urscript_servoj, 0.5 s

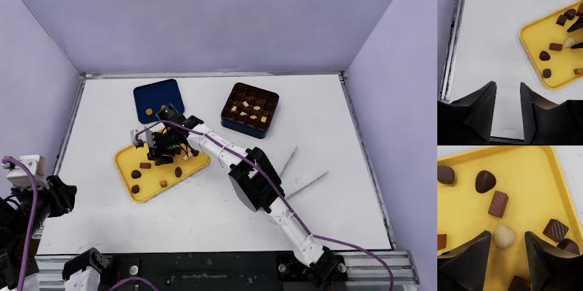R joints 45 149 128 -34 -43 -46, 359 186 35, -18 78 -60, 97 25 3, 45. L joints 28 33 45 -47 20 14, 197 358 211, 84 8 -54, 9 -100 0, 30. Camera 25 -43 803, 44 1 -90, -1 -100 -1
servoj([0.7816, 2.5948, 2.2335, -0.5960, -0.7512, -0.8073]) # right
rq_move(121) # right
servoj([0.4969, 0.5736, 0.7868, -0.8258, 0.3423, 0.2399]) # left
rq_move(165) # left

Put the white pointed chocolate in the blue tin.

servoj([0.7828, 2.6072, 2.2178, -0.5848, -0.7455, -0.7959]) # right
rq_move(118) # right
rq_move(164) # left
